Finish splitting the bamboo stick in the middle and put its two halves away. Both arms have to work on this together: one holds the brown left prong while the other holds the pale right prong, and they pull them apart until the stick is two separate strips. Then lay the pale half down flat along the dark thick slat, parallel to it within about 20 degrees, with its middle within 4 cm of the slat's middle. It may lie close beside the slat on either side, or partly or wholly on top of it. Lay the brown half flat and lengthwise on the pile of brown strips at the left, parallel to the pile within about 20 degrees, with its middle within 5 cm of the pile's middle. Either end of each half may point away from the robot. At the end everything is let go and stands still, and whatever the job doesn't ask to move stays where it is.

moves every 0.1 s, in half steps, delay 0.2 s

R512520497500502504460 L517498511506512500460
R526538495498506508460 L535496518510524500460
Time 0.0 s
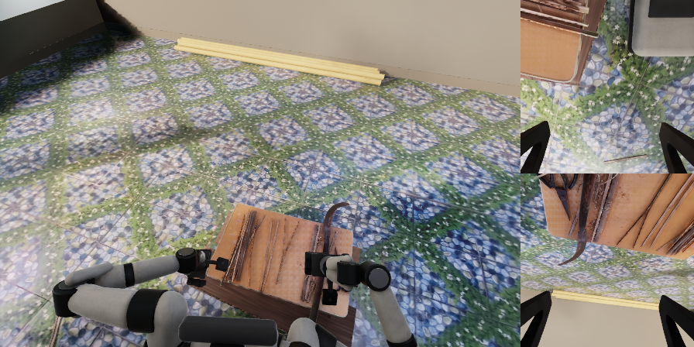C546 R554712352505583555400502506089e588707263 L446759360500600498495498400089e388672312

R536558494496508510460 L553496525512530497460
R536564496497508512465 L560496529510528498464
R532562498497506512482 L555498527508526500480e528496539
R528560507497508512494 L557500525508528500492e530492539
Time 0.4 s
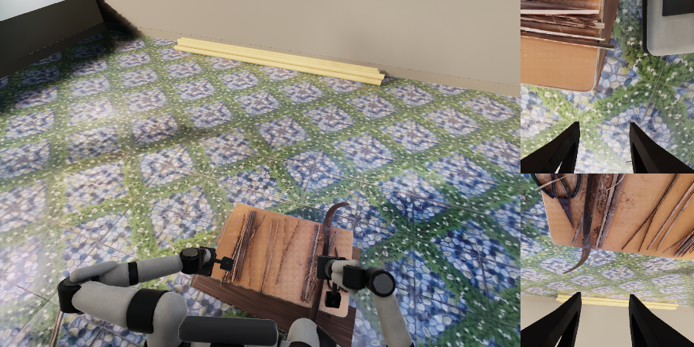C546 R560721352502584554401495512027e586712260 L453758366501600508480508402028e390673315

R527560517499508512500 L560496531512528497500
R523556519498508510500 L560494535514526497500
R517550529500506510500 L558502529512526499500
R514550539498506510500 L560504529512528499500
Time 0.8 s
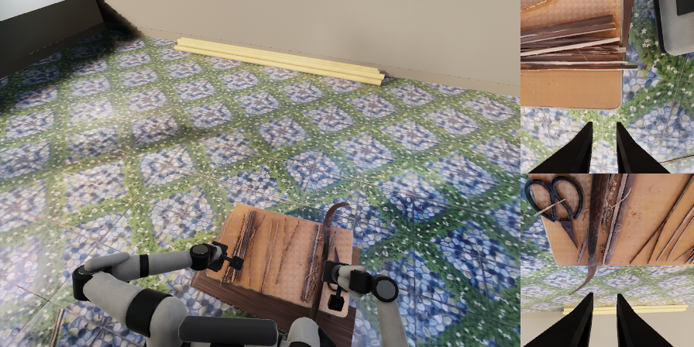C546 R566734354499586552402487518019e583718258 L463758372503599513464513408019e395674322

R512546541498508510500 L557504525510528500500
R511538552501510512500 L555506525510528500500
R507538558501510512500 L557508527512528499500
R505534556500510510500 L555508523510526500500e529506529
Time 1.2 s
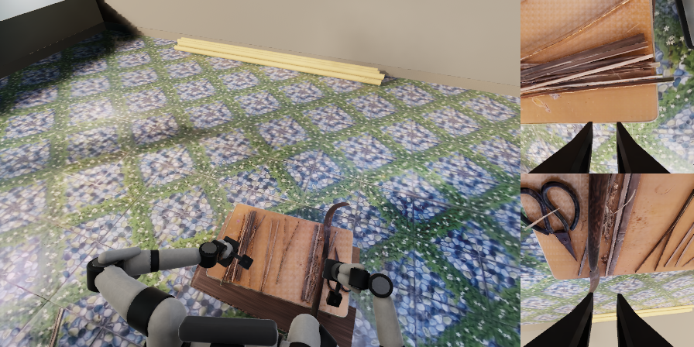C546 R567744360495586550404482521019e583722261 L472759378505598520450520416019e399676328

R501528560500510510500 L557508523510528498500e531506528
R495530564499508512500 L560506529512530497500
R497526562498508510500e516490547 L558506529514526499500
R495520564500508508500e517486551 L557508527512526499500
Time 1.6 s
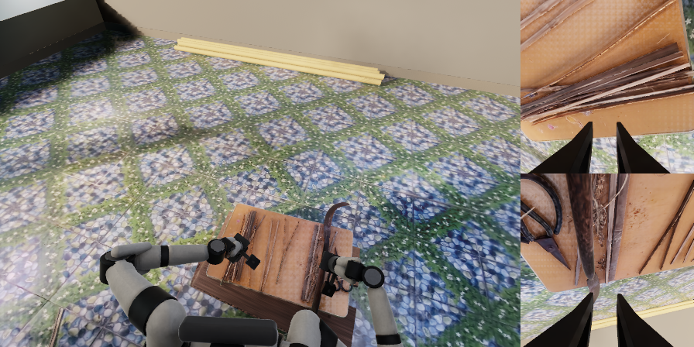C546 R566754373490586549408472529019e585721268 L483761385510596527435527429019e405678333

R491518571500510510500 L561512525512528497500
R493518568500510510500 L557512525512526497500
R493514568500508508500 L559514523510528498500
R489514571500508508500 L561516525510528498500
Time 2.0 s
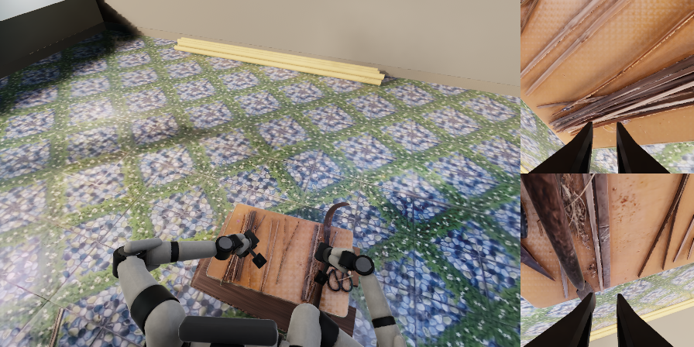C546 R564760385485586549413466535019e588718279 L492763392515593533424532444019e412681338

R489510571500508508500 L557514527512526497500
R490504575504508506500 L559516523510526498500
R486506577504508506500 L561518525510528498500
R481508571502506506500 L559516523512526497500
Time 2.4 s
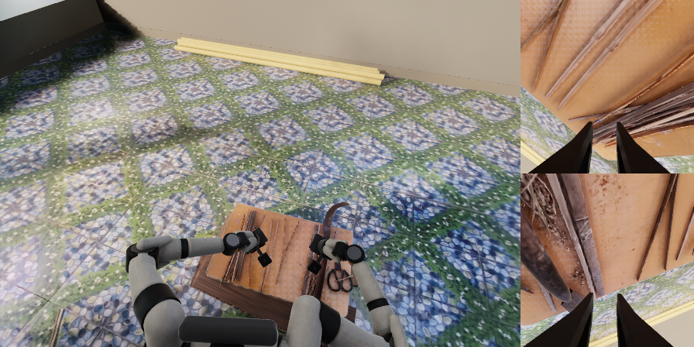C546 R561766397483586548416462539019e588716290 L502766398521590537415536461019e418685342

R479510571 L557522521512526497500
R478512573 L559524521510528498500
R473514565 L555524521510526498500
R471516563 L555524519510526498500
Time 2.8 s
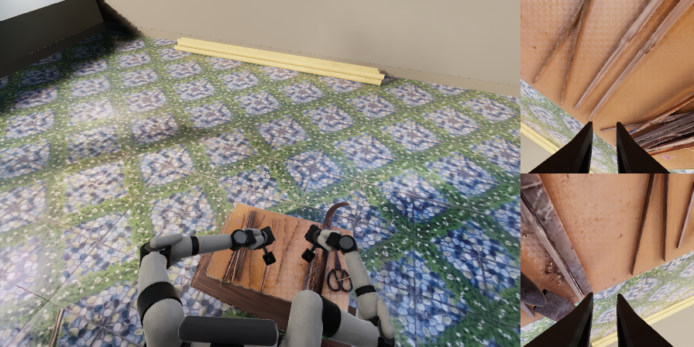C546 R558770410484586549418461542019e582720302 L512770405528587540410539479019e426689345

R473516559 L551526516508526498500
R474518549 L545526514508522498500
R478512541 L538520508506518498500
R483512531 L532518502504514498500
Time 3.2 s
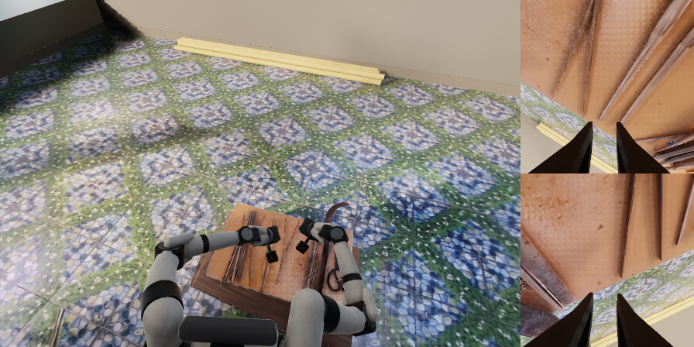C546 R554775421483585549419460542019e575722313 L519774411535584542408540496019e434693347

R485512523 L526516503504512498500
R489514517 L520516501502512498500
R491512510 L516514497502510500500
R491508510 L516510497502508500500
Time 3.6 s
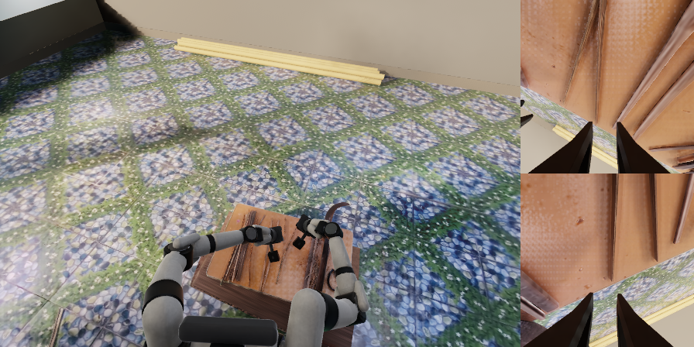C546 R552778426483585550419460542019e571722318 L523778413538582542409540505019e439695348

R492506508 L516508495500506498500
R494508506 L514508495500506498500
R494508506 L512508497502506498500
R494508506 L512508497500506498500
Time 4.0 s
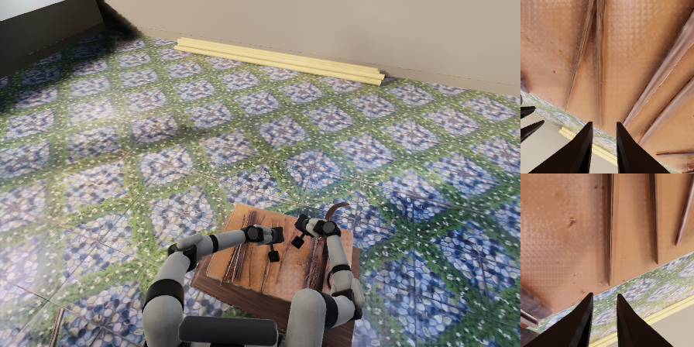C546 R551779428483585550419459542019e568722320 L524779414540582542409540508019e442696348

R492506506 L512508495500506500500
R494502502 L510504494
L510502492
L508504492
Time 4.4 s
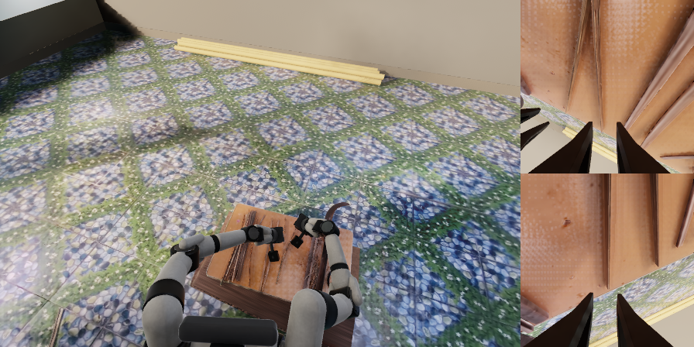C546 R550780429483585550419459542019e567721322 L525780415540581542409540511019e443697348

L508504492
L507504490
L504502494
L502500496
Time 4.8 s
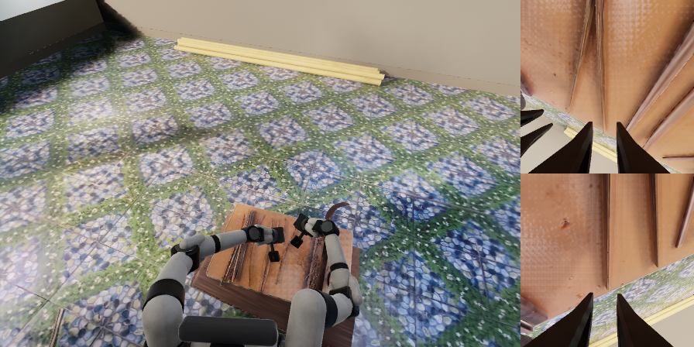C546 R550780429483585549419459541019e567721322 L526780414541581541409540511019e443697348

L502500496
hold
hold
hold
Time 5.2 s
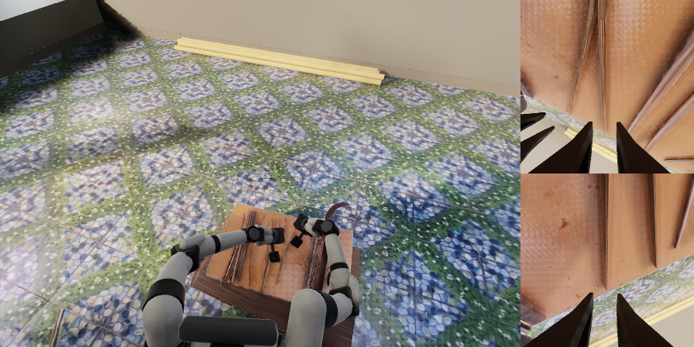C546 R550780429483585549418460541019e567721322 L526780414541581541409540511019e443697348

hold
R498504500 L502504498
R496508500 L504508496
R496510500 L504510496
R494508502 L506510496
R496506502 L502508498
R496508502502500502493 L500510500500500500493
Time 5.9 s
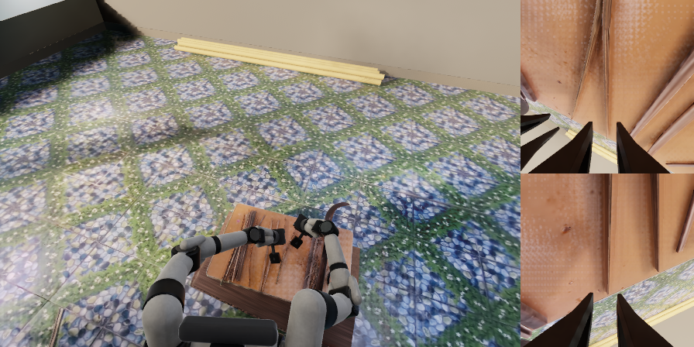C546 R549782429483586549418460541019e567721322 L527781412542581540409540512019e444698348

R496508504502500502493 L502510502500500498493
R498512504 L502512502500498500495
R496512504 L504510502
R496506508 L504510502
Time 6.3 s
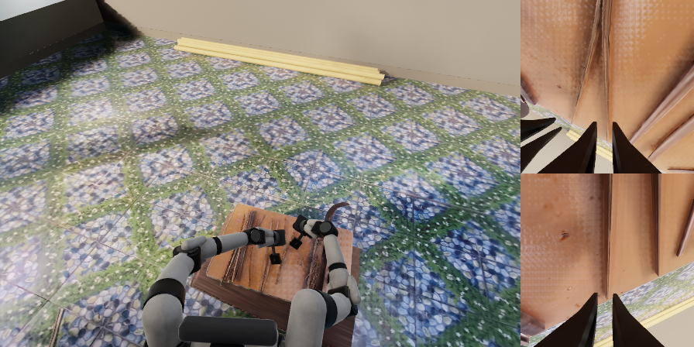C546 R549783429482585549418459541012e566722323 L528783412542581540410541512012e445699348

R496506508 L502510504
R496504508 L500508504
R496504508 L502506506
R496504510 L504506508
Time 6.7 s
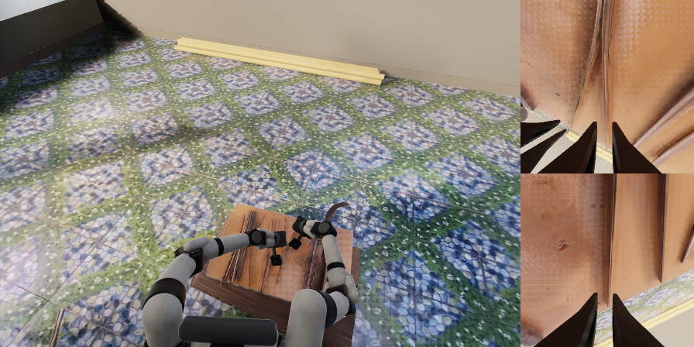C546 R548785429481585548418459540012e565722324 L528785412542582540409540512012e446700348

R499504512 L506506510
R499504512 L506506510
R496504510 L508504506
R497502512 L506504506
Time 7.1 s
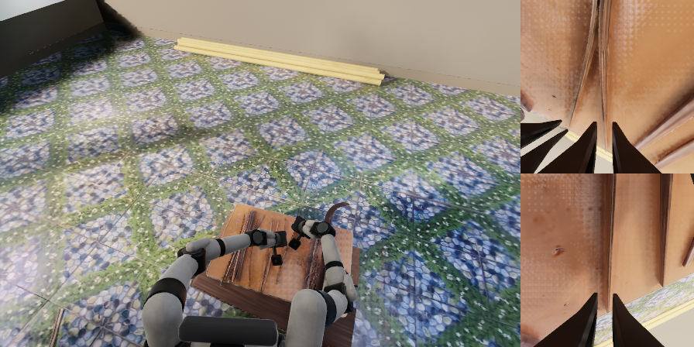C546 R548787430481586548418459541012e563721325 L529786413541581541409540512012e448701347

R497504512 L506506506
R498502510 L504504506
R498500508 L504504504
R498502508 L504504504
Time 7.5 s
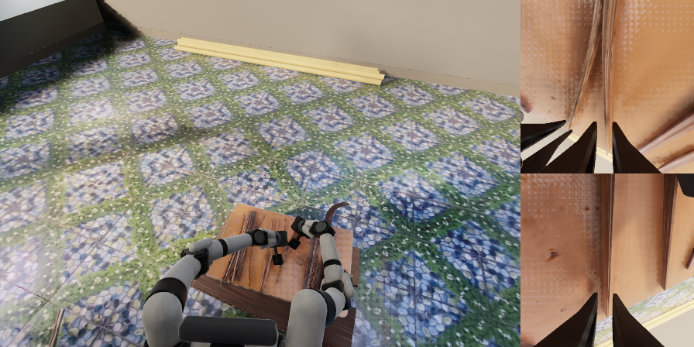C546 R547788431481586548418459541012e562721327 L530787414541581541409540512012e451702347

R500504508 L502504504
R498504506 L500506502
R500500500500500500500 L500500500
R500500500 L500500500
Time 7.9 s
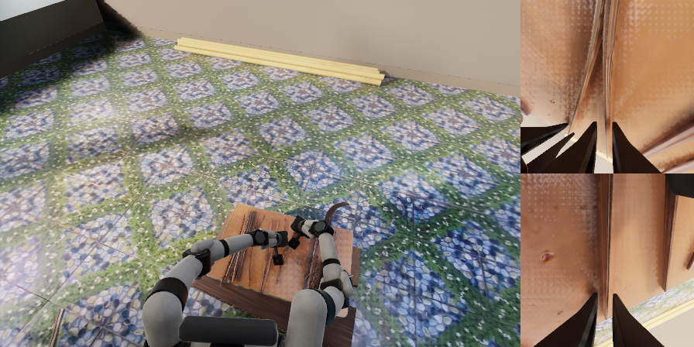C546 R547789432481585549418459540012e561720328 L531788414541581541409540512012e452702347

hold
hold
L496502502
L496502502
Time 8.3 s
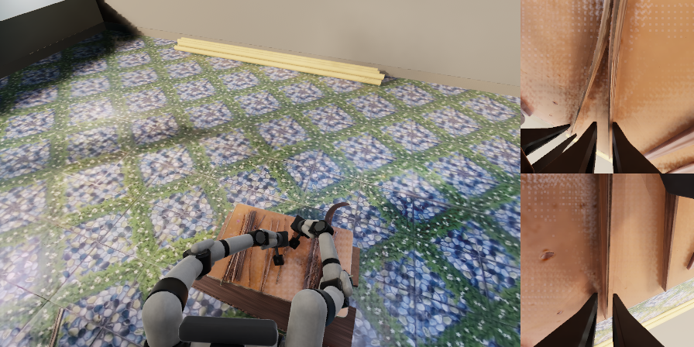C546 R547789432482585549418459540012e561720328 L531788414542581541409541512012e452703347

L496502502
L494500502
L494502502
hold
R500502500500500500495 L500500500500500500495
R500504500500500500495 L498502500500500500495
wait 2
R498500500500500500496 L500502502500500500495
L500502500500500500495
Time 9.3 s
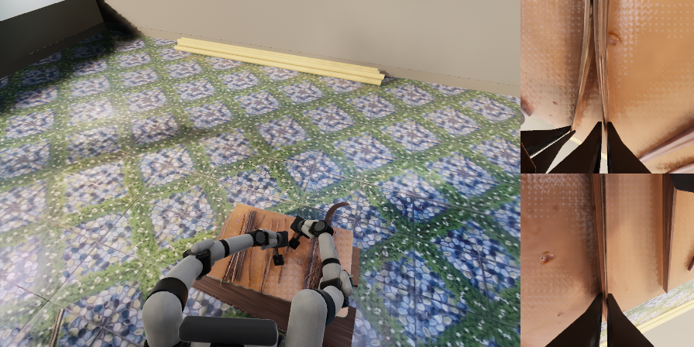C546 R547789432481585549418459541004e561720328 L531788414542581541409541512004e452703347

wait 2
R500496500 L500496500
R504490500 L498492500
R510484498 L492484502
R512478497 L492476504
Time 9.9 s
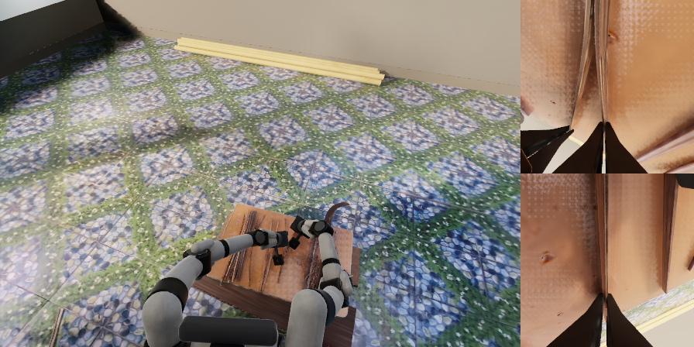C546 R547789432482586548418459541003e561720328 L531788414542581541410541512002e451702347

R518476497 L488474507
R524480495 L482478507
R526482495 L476484507
R524486493 L476486507
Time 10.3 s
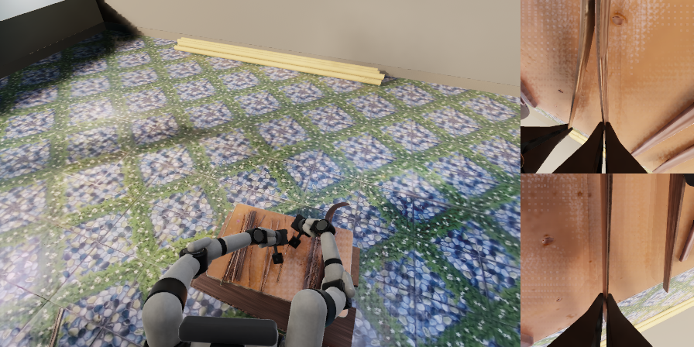C546 R549785432481585549418459540003e563720327 L530784414544580540411543512002e449701348

R514492495 L486490505
R510498496 L494494502
R506500496
R506500498
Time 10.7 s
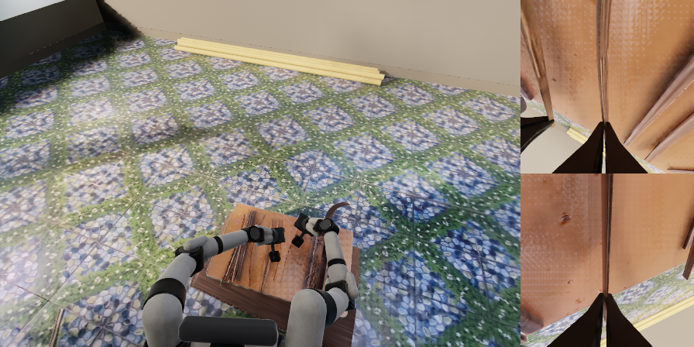C546 R551783431481585549418459540003e564719326 L527783415543580541410542512002e446699348

R506500498
R506498498
R504498500 L500496500
hold
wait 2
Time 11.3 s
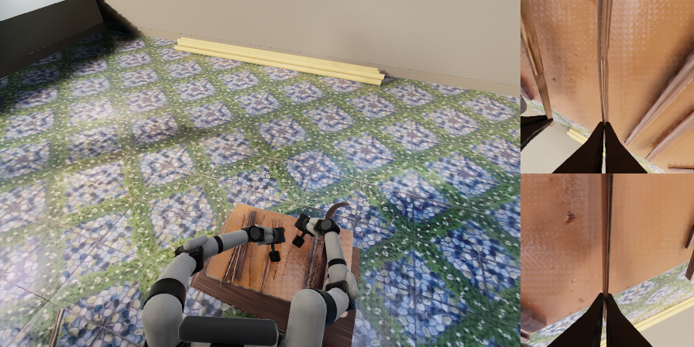C546 R552783431481585549418459540003e565719326 L527782415543581541410542512002e446699348

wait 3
R506498496500498496498 L478494501500502502499
R514496491498498492498 L458488502500502504499
R519496487496496490498 L432484511502500508499
R521500485495496488498 L423484514502500510499
R519500487495496488498 L430486509502500508499
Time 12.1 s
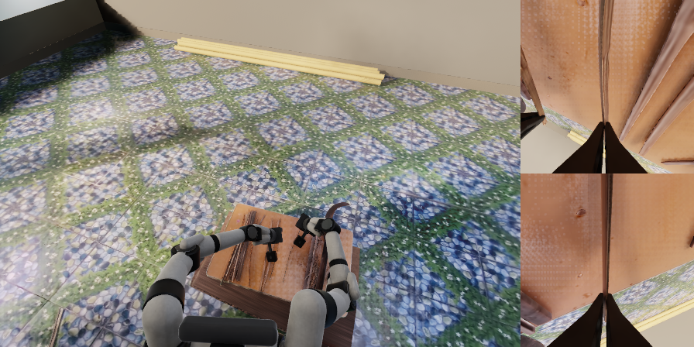C546 R554783430484586548417462540003e566719325 L522781415542582540409540514002e442697348

R515500487496494490498 L430490509502502508499
R519504483493494488498 L428492508502502508499
R521502487495496488498 L432492507502502506499
R522502491497496488498 L438496507502502504499
